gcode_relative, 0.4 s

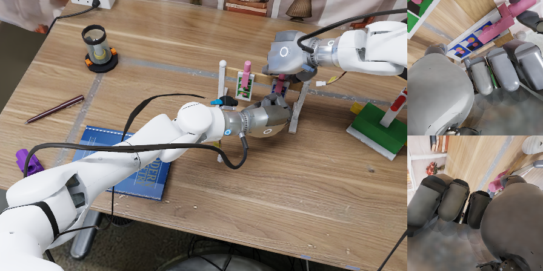R 661 1 169, 50 -8 -87, -30 -95 -8, 13, tips -40 -153 232, -38 -173 231, -11 -138 135, 9 -142 131, 21 -151 119. L 653 3 68, 96 -8 -26, -6 -100 7, 36, tips -55 149 229, -55 196 230, -18 148 133, 0 151 127, 13 162 117. Camera 28 57 903, 51 11 -86, 20 -98 0

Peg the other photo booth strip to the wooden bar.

T1 G91 G1 X0.0 Y-0.3 Z0.0 A0.2 B-0.3 C0.1 S28.6
T1 M100 (thumb) -3.1 5.7 2.1
T1 M100 (index) -1.8 -4.8 1.8
T2 G91 G1 X0.1 Y0.1 Z0.3 A-0.4 B-0.1 C0.0 S50.2
T2 M100 (thumb) -2.8 -4.8 1.0
T2 M100 (index) -1.0 2.0 0.3
